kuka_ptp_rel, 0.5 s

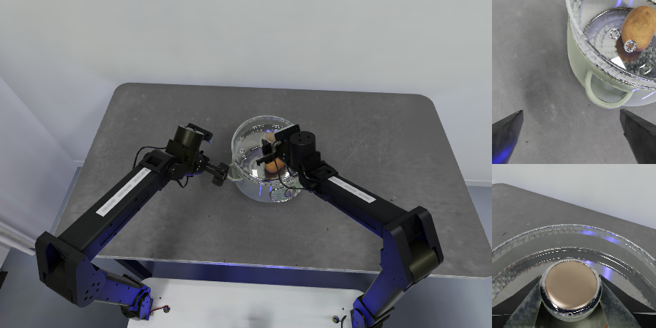R joints 31 98 67 10 1 -1, 456 -37 208, 79 47 -40, 51 -86 0, 45. L joints -23 83 73 -40 0 2, 360 138 203, 55 -27 -79, -45 -89 0, 87. Camera -95 10 915, 54 3 -84, 5 -100 0

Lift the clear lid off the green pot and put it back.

R: PTP_REL {A1 0.14, A2 -1.42, A3 -3.23, A4 1.05, A5 0.49, A6 -0.11}
R: GRIP(0.0)
L: GRIP(87.8)
